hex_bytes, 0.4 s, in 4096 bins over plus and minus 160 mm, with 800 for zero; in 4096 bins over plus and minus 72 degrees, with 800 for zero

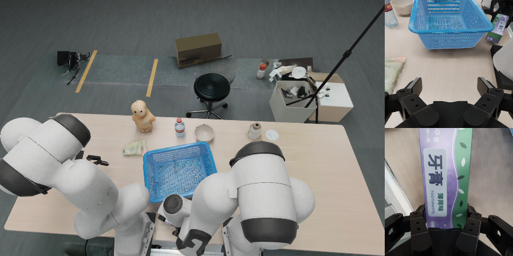R -47 1097 176, 8 100 -4, 43 0 90, 52. L -426 1006 390, 78 62 2, 8 -6 -100, 85. Camera 1143, -1 84 54, 100 1 0

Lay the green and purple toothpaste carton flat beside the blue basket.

8078007FC8028057FEA5B803802802800800800004
